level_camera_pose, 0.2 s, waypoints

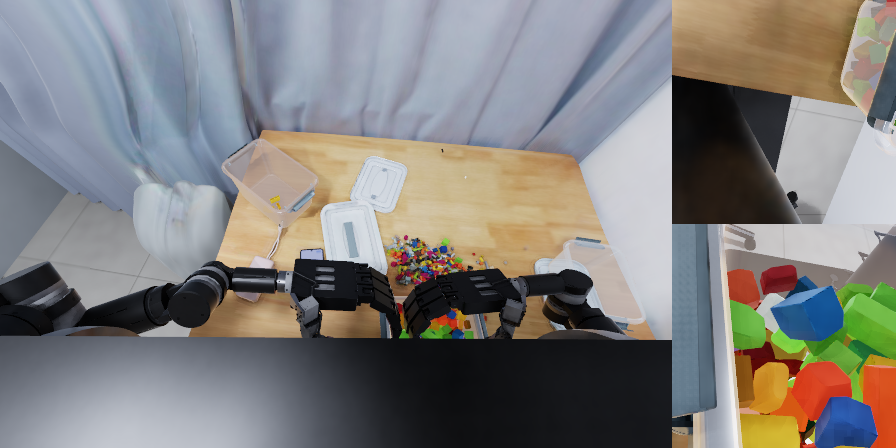R 304 763 115, -49 -5 -87, -69 64 35, 106, tips -35 85 167, 35 199 218, 32 226 194, 34 244 162. L 20 675 109, 49 5 -87, -67 -61 -41, 107, tips -30 -94 161, 31 -207 205, 24 -232 180, 23 -249 148. Base. Camera 914, 0 86 50, 100 0 0
R576691279451495413431564535106t500500500i500500500m500500500r500500500 L505669277549505413433439459107t500500500i500500500m500500500r500500500 B500500500

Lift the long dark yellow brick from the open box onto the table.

R575691279m501500500 L505669277548505413433439459106
